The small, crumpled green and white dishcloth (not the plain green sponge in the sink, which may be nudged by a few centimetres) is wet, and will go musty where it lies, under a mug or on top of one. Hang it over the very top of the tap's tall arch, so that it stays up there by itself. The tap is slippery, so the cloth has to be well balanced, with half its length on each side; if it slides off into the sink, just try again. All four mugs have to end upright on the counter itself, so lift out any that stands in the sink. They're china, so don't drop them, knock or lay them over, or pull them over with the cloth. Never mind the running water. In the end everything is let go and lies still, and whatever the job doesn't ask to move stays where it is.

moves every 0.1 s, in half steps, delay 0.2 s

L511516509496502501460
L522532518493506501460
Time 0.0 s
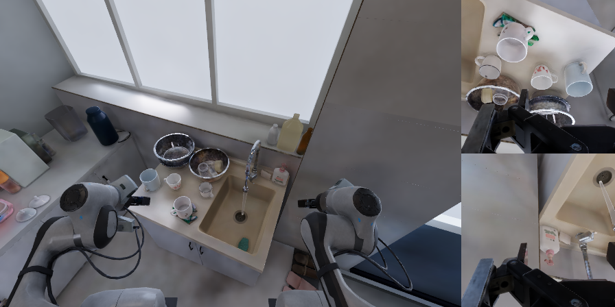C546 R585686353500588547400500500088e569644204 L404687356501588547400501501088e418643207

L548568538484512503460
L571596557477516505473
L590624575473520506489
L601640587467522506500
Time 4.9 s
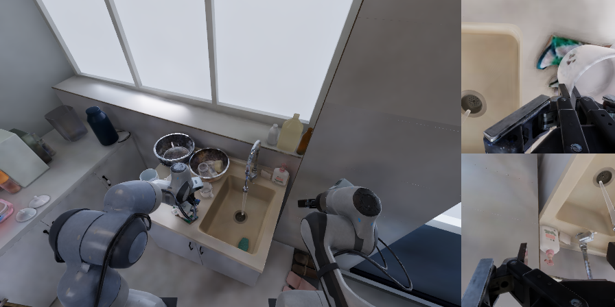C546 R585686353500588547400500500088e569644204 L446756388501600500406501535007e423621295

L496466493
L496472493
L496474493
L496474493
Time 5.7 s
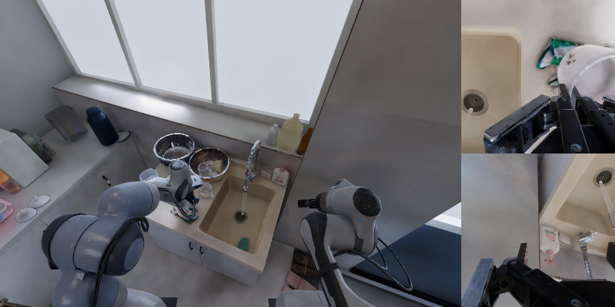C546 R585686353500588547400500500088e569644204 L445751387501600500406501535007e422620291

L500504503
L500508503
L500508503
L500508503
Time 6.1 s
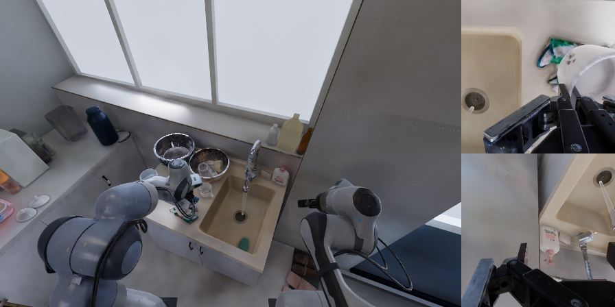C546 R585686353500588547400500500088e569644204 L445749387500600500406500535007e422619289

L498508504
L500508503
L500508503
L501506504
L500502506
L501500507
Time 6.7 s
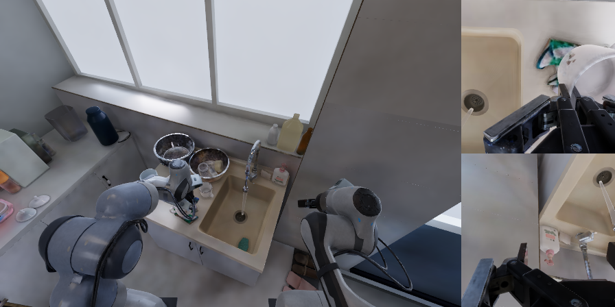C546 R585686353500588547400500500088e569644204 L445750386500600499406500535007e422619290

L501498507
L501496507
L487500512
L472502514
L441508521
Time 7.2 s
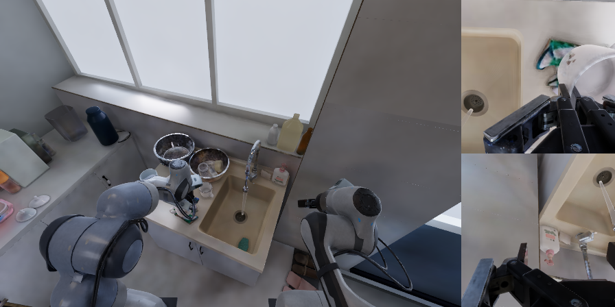C546 R585686353500588547400500500088e569644204 L445750387500600499406500535007e422619290

L414512530
L382518540
L362522547
L358524548
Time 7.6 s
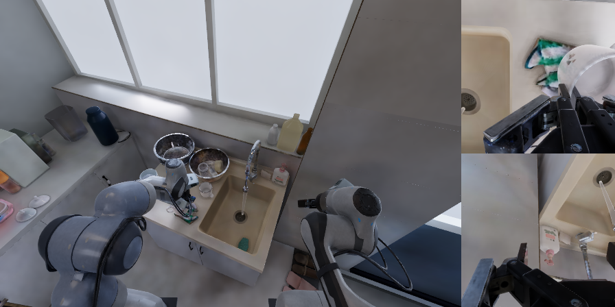C546 R585686353500588547400500500088e569644204 L438750389500600500406500534007e421620292

L363524549
L385524543
L403524539
L436528528
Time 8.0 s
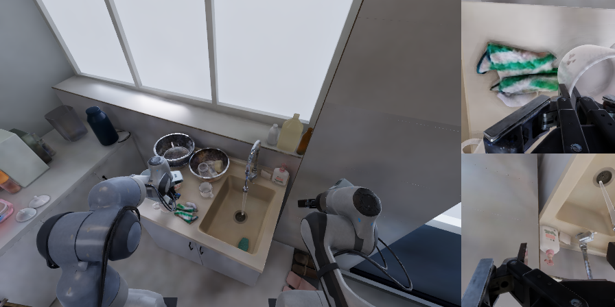C546 R585686353500588547400500500088e569644204 L417753395499600500406499534007e418621297

L462534521
L484536512
L497536506500502494493
L501532504500502494493
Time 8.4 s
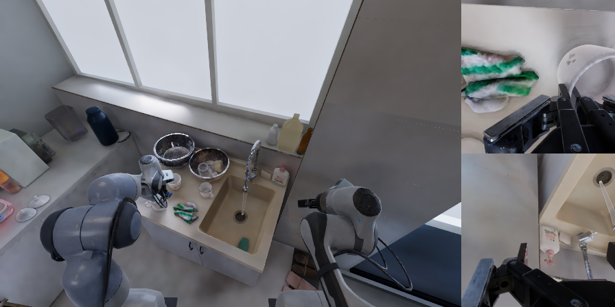C546 R585686353500588547400500500088e569644204 L406757399498600500406498534007e415624302

L500528503500502494493
L503518503500502494493
L503510503500502494493
L503508500500502494493
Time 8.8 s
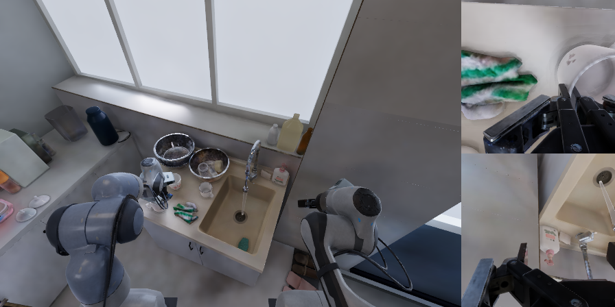C546 R585686353500588547400500500088e569644204 L405762400498600499406498534007e415625306

L501508499500502494493
L501508499500502494533
L501508499500502494533
L501508499500502494533
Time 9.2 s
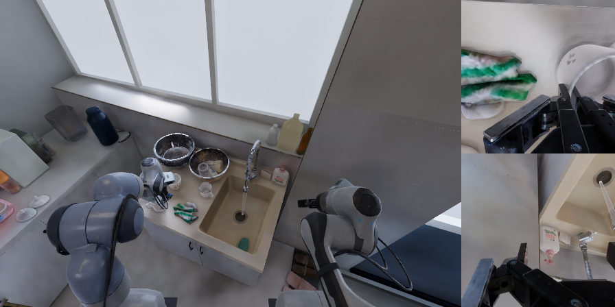C546 R585686353500588547400500500088e569644204 L405762400498600499406498534007e415626306

L503508497500500494522
L503508497499500496509
L503506497
L503504497
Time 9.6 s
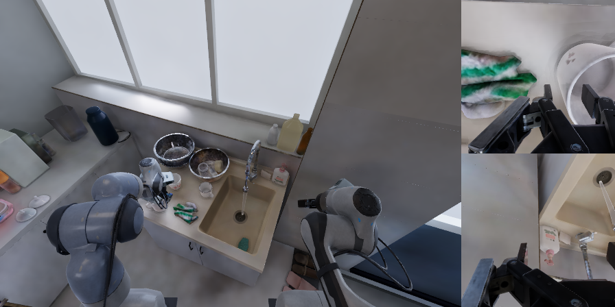C546 R585686353500588547400500500088e569644204 L405762400499600500406500535040e415626306

hold
hold
hold
hold
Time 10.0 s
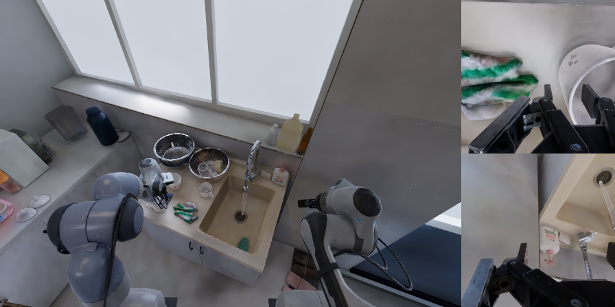C546 R585686353500588547400500500088e569644204 L406763400500600499406501535040e415626307

hold
L500478500503502500500
L500458500506504500500
L503412497511510498500
L505370493517514495500
L543366469529526490505
L578382440536536486505
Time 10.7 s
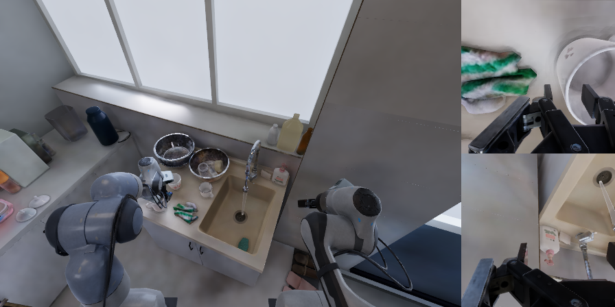C546 R585686353500588547400500500088e569644204 L406758402501600503407500538040e415625304

L615456409538540485505
L631524392539538486500
L636576388535534487500
L630600393532532490500
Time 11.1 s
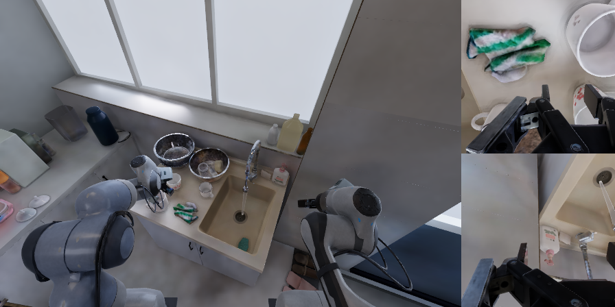C546 R585686353500588547400500500088e569644204 L417743401511597520415499553045e416619290

L616596408527530494500
L598580430523528495500e541512539
L582566447520522498500e538514541
L576566453517520498500e535516547
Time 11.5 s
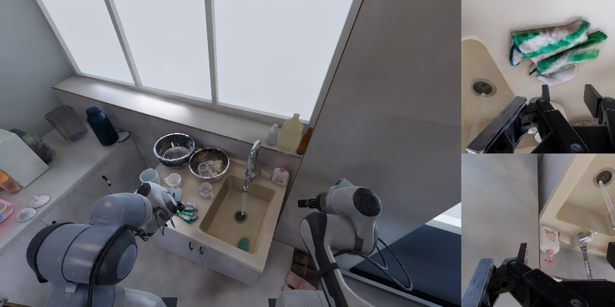C546 R585686353500588547400500500088e569644204 L435754389523592533423496564045e421618286

L577564460517520498500e531518552
L566554472514518498500
L553546481511514501500
L534530493506510500500
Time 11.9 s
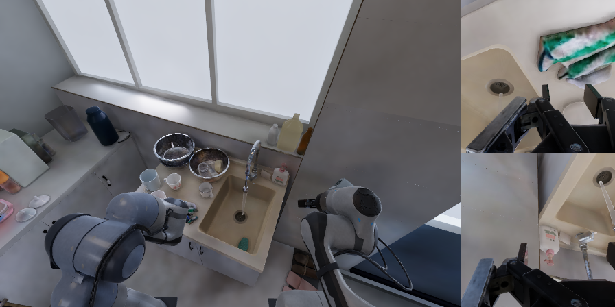C546 R585686353500588547400500500088e569644204 L445762381529588538429493570045e424620290

L517516501
L507504505
L504498502
L504498502
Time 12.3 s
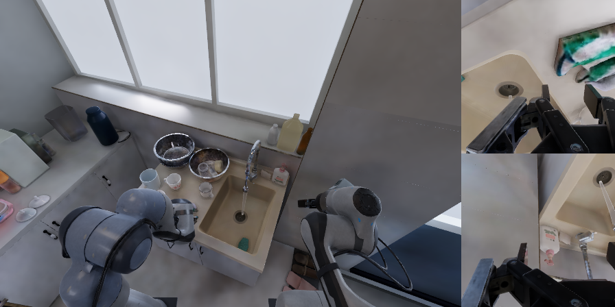C546 R585686353500588547400500500088e569644204 L450767379530587539433490573045e427621295

L503498500
hold
hold
hold
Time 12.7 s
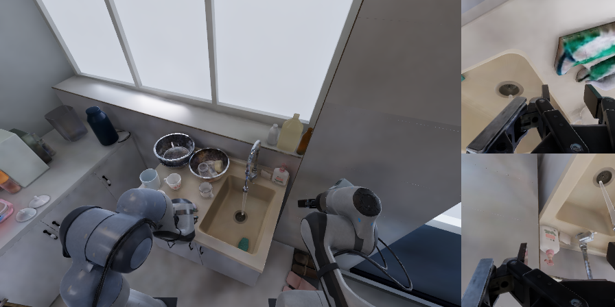C546 R585686353500588547400500500088e569644204 L450767380531587539433490573045e427621295

hold
hold
hold
L499512499
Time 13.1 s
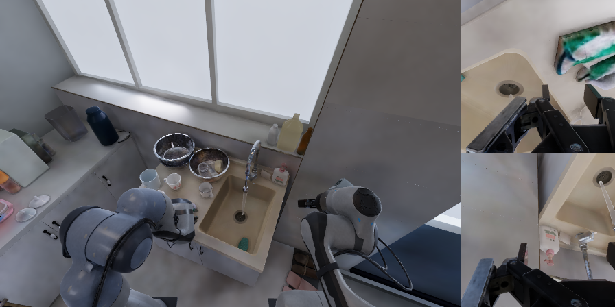C546 R585686353500588547400500500088e569644204 L450767380531586540433490574045e427621295

L497526500
L496544501
L496558504499502501500
L495562507
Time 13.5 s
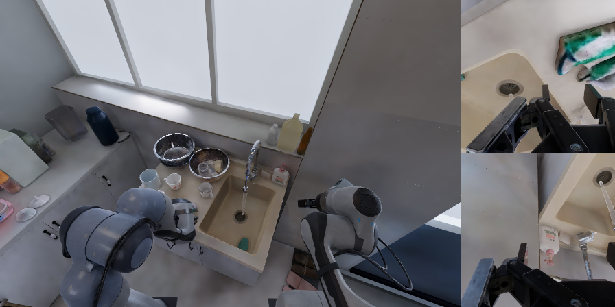C546 R585686353500588547400500500088e569644204 L450768379531586540433490573045e427622296

L497562508
L498554507
L500546506
L501532504499500501460e526516525
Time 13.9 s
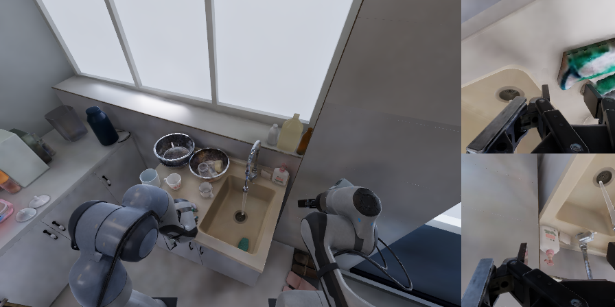C546 R585686353500588547400500500088e569644204 L450774379532586540433490574045e428624301

L500520503499500501460e523512514
L500514500499500501460
L503516494496500501471
L500518492496498501487
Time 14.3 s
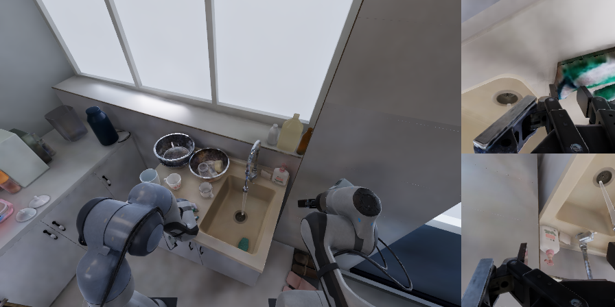C546 R585686353500588547400500500088e569644204 L449777381532585541434489574021e430626305

L498518491496498501491
L496516493496498501491
L497514494496498501491
L497512494
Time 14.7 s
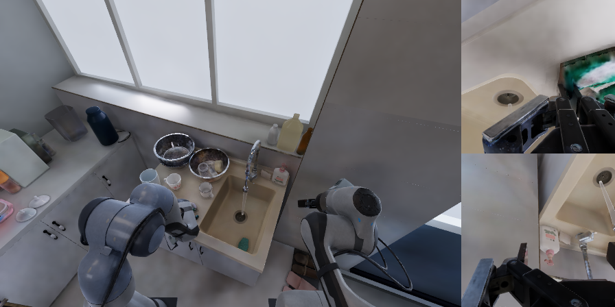C546 R585686353500588547400500500088e569644204 L450778381532586541434489574009e431626305

L497510494
L497510494
L497510494
L496492496
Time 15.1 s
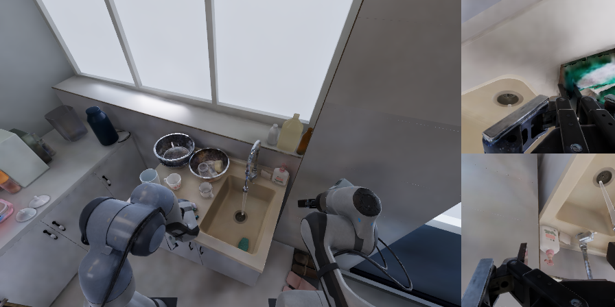C546 R585686353500588547400500500088e569644204 L450778381532586541433489574009e431626305

L494474497
L490438501
L486402505
L481366509
L478340509506502500491
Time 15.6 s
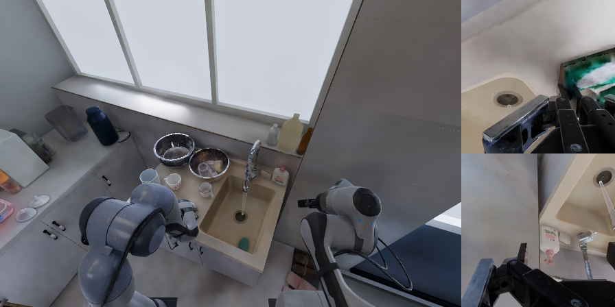C546 R585686353500588547400500500088e569644204 L449777381531587539433491573009e431626304

L473326503509502498491
L470322497509504498491
L468332491509504498491
L471342489509504498491
